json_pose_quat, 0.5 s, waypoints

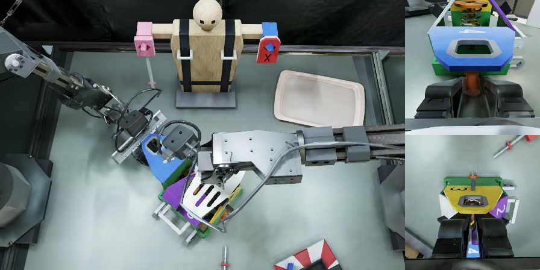R -9 -6 137, 0 -1 -100, -77 64 -1, 0. L 85 109 21, -62 -70 -36, -75 66 2, 21. Camera -176 27 808, 40 0 -92, 2 -100 0
{"right": {"position": [-0.009, -0.006, 0.137], "rotation": [0.002, 0.426, -0.905, 0.006], "gripper": 0.000}, "left": {"position": [0.085, 0.109, 0.021], "rotation": [0.519, 0.344, -0.748, 0.229], "gripper": 0.021}}

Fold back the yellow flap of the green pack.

{"right": {"position": [-0.035, -0.035, 0.147], "rotation": [-0.114, 0.426, -0.896, -0.052]}, "left": {"position": [0.085, 0.108, 0.021], "rotation": [0.519, 0.344, -0.749, 0.228], "gripper": 0.000}}
